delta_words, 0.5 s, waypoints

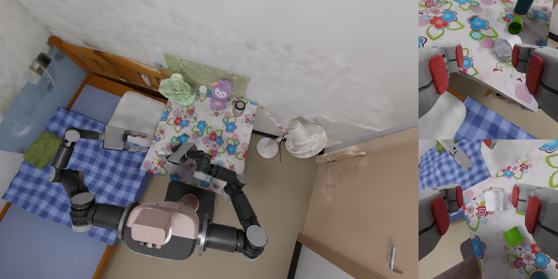R -286 1153 205, -65 74 18, 60 34 72, 93. L -444 1213 277, 74 67 1, 11 -11 -99, 90. Camera 1338, 0 97 24, 100 0 0

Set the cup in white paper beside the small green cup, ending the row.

R right 19 down 22 near 5 tipaway 0 L right 0 tipaway 0 open 4
